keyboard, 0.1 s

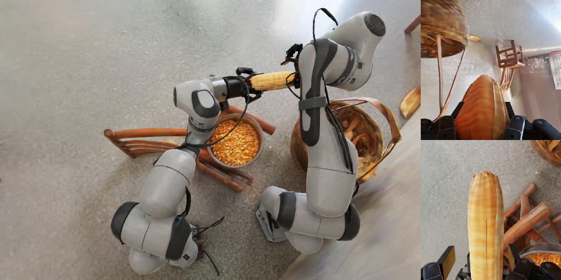R 274 829 488, -31 94 17, 23 25 -94, 71. L 202 886 485, 92 26 30, -28 -13 95, 55. Camera 1412, 0 96 28, 100 0 0

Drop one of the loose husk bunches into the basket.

R> a3 f7 w1 e1 L> x40
